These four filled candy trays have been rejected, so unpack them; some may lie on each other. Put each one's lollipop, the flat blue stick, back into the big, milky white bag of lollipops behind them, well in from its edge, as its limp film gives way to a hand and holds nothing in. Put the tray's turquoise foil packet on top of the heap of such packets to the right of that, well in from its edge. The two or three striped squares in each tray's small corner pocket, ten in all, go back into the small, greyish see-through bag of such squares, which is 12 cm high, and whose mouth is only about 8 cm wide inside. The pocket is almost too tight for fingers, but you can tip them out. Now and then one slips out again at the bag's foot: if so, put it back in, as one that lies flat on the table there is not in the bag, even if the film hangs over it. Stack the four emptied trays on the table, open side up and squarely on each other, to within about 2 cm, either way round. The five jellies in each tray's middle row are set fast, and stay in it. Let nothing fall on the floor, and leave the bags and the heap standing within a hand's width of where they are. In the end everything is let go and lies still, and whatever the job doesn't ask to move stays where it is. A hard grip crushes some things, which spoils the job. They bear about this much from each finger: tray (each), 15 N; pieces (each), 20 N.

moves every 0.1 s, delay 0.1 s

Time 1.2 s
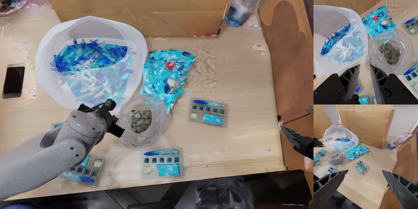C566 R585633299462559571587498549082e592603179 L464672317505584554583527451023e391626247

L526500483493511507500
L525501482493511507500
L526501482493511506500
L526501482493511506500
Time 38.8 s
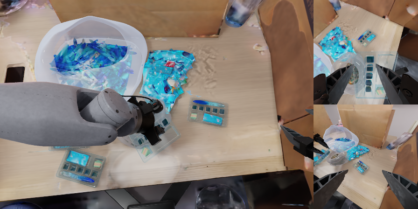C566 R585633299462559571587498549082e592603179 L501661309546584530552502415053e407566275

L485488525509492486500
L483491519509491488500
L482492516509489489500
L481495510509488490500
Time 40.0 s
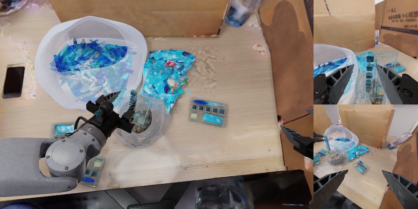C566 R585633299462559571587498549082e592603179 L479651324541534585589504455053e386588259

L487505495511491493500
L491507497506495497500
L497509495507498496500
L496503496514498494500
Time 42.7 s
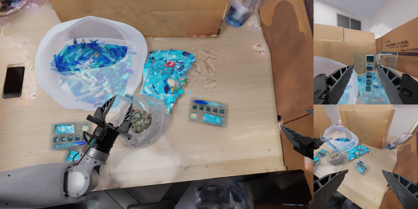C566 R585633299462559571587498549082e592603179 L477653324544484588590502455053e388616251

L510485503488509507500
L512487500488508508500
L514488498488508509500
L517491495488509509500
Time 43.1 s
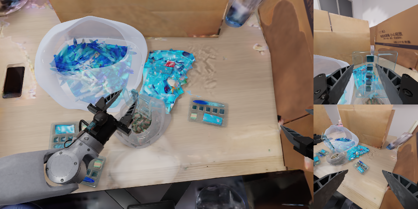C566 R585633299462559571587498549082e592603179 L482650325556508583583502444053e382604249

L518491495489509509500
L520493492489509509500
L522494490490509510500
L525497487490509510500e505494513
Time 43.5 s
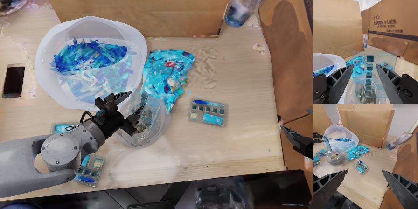C566 R585633299462559571587498549082e592603179 L489650321562533571575502434053e382597250

L526498486490510510500e508495517
L526500485490510510500
L526500486491510511500
L526503486491510512500
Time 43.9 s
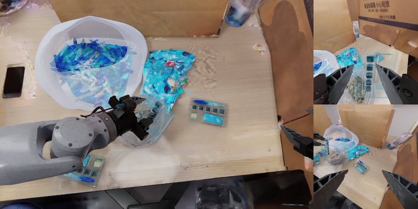C566 R585633299462559571587498549082e592603179 L498652315563554555565502424053e386594258

L525504488492509512500
L525507488492509513500
L525509488492510513500
L526510488493510513500e535498532
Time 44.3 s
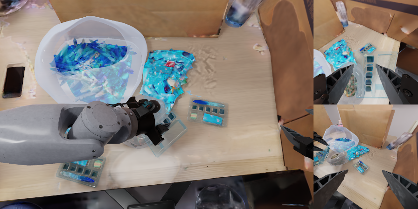C566 R585633299462559571587498549082e592603179 L508656308557573538554502416053e396590271

L525513488494510514500e539498531
L525515486493510513500
L524516488494510514500
L523518489494510514500
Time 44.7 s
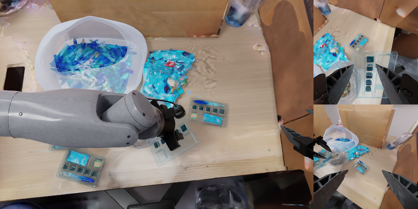C566 R585633299462559571587498549082e592603179 L517663302544587522541502409053e413587283

L522521488494510514500e555482520
L518525489494509514500e556481515
L514527492496509515500
L510531493497508513500
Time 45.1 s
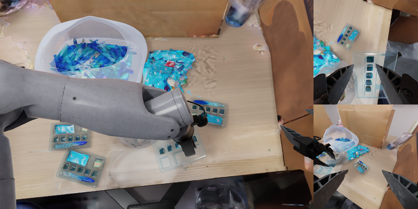C566 R585633299462559571587498549082e592603179 L524672297527596509528501404053e434583290

L509533493497507511500
L504535494497505511500e542501501
L503535495497505509500e541498499
L499534499499505509500
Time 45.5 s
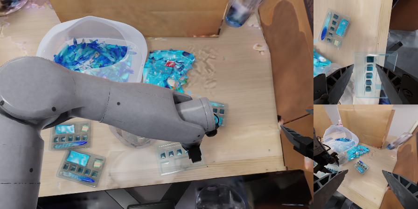C566 R585633299462559571587498549082e592603179 L527686294512599502518500402053e450586291

L499531499499504508500
L500521497499503505500
L500517498499502504500e523497495
L499517498499502505500e526495494
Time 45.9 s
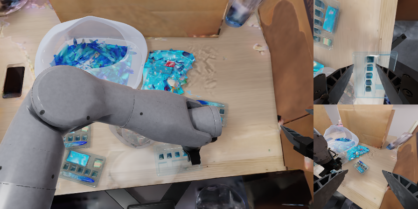C566 R585633299462559571587498549082e592603179 L527696294502600500514500401053e461589290

L498516501501503505500
L499513500500502503500
L499509498
L500507499500500502500e511499496
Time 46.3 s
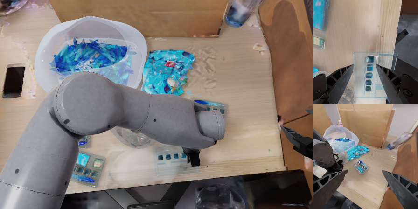C566 R585633299462559571587498549082e592603179 L527702294497600500511500401053e468589288

L500507499500501502500e513499496
L500507501500502502500
L499507500
L500507499500501502500
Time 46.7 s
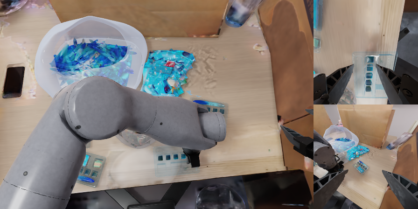C566 R585633299462559571587498549082e592603179 L527705294495600500510500400053e471590287

L500507499
L500504499
L500502499
hold
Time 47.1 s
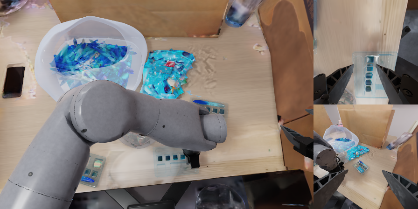C566 R585633299462559571587498549082e592603179 L526707294493600500509500400053e473591286

hold
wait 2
L500503499
L500505499
L499506499
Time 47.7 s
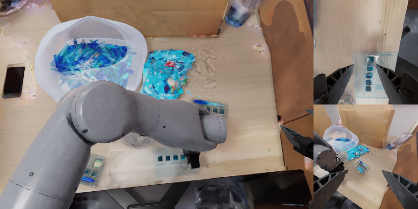C566 R585633299462559571587498549082e592603179 L527707293493600500509500400053e473592286

L500507499
L500505500
L500503500
L500503500
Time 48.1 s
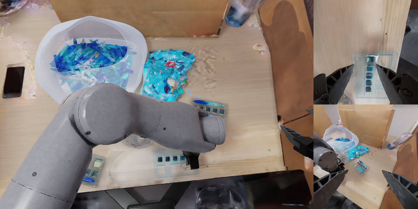C566 R585633299462559571587498549082e592603179 L526710293493600500509500400053e473593286

L500503500
L500500500
hold
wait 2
L500500500500500500517
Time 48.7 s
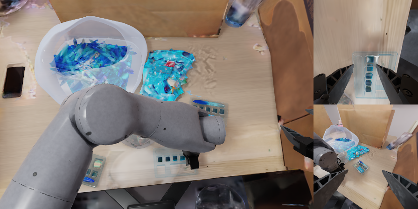C566 R585633299462559571587498549082e592603179 L526710293493600499509500400053e474594286

L500500500500500500517
L500500500500500500510
hold
hold
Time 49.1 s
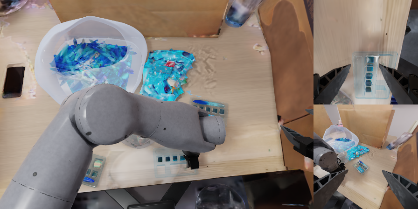C566 R585633299462559571587498549082e592603179 L527710293493600500509500400069e473593286

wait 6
L499493500
L499487500
L493481499
L486478497500501500500
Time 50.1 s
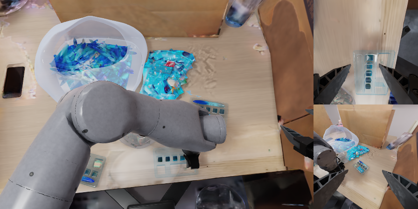C566 R585633299462559571587498549082e592603179 L526706293493600499509500400069e472591287

L480476497500502500500
L478474496
L476476495500502499500
L475478495499503499500e482467499
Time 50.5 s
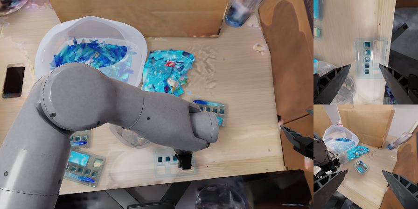C566 R585633299462559571587498549082e592603179 L518697291493600499507500400069e464581289

L472483495499503499495e484468497
L468486496501503500495
L466492494500503500492
L467496493499503499492
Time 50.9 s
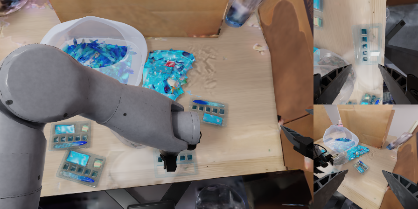C566 R585633299462559571587498549082e592603179 L506691289495600499502499400064e456570288

L466498492499503500492e483482495
L466498492499503500492e485482494
L465499493500503500492
L465499493499503500492
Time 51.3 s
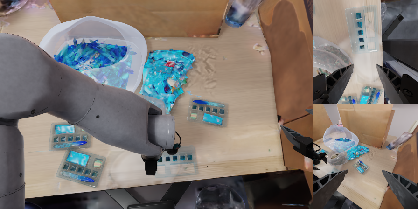C566 R585633299462559571587498549082e592603179 L493690286496600498497498400052e448564287

L466499492499503500492
L466499492499503499492
L466499491499503499492
L466499492499502500492
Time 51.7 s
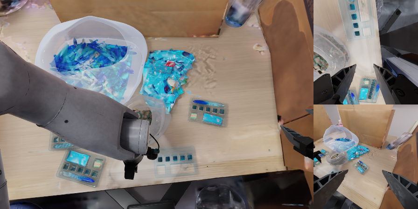C566 R585633299462559571587498549082e592603179 L479690283497600498491497400041e439560285

L467499492499503500492
L466500492499503500492e473495491
L466500491499502500492e472496490
L467500490499502499492
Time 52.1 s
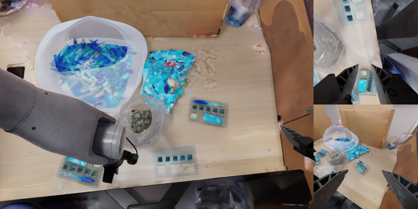C566 R585633299462559571587498549082e592603179 L465690281497600497486497401029e430557282

L467501491499503499495
L466502492499502500500
L467505492499502500500
L468508492499502500500
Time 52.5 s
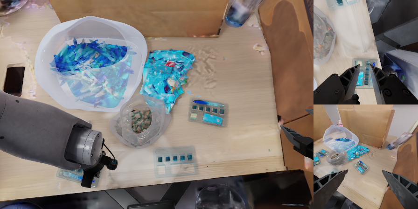C566 R585633299462559571587498549082e592603179 L452691278498600496481496402023e422555278

L469513491499502500500e482507495
L472514492e483510497
L483510494
L487509497499500500500
